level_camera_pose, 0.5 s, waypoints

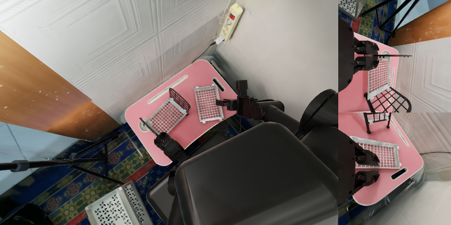R 285 1127 326, -32 87 38, 95 28 15, 17. L -60 1044 110, -55 65 53, 69 0 72, 5. Camera 1153, -1 97 23, 100 1 0
R571782332468587538595528515017 L485761277445565553569500572005

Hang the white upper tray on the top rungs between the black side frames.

R571782332471596503595528515018 L485761277445565553569500572000
